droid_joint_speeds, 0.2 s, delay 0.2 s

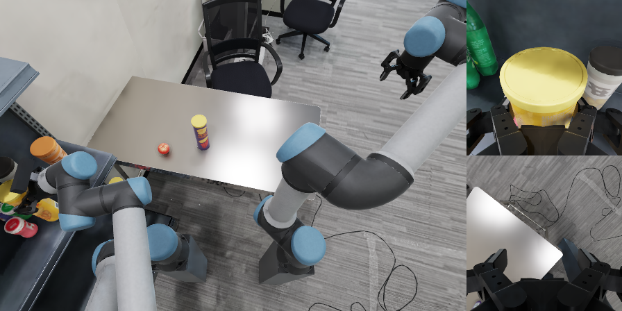R joints -225 -85 65 -70 -90 17, 452 -512 514, 0 0 -100, -88 -47 0, 85. L joints -163 -138 137 -102 -31 -75, 91 640 395, -15 85 -50, 99 17 0, 62. Camera -160 -2 1124, 49 1 -87, 2 -100 0

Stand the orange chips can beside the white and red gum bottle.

[0.00, 0.00, 0.00, 0.00, 0.00, 0.00, 0.00, 0.01, 0.00, 0.00, -0.02, 0.00, 0.02, 0.74]
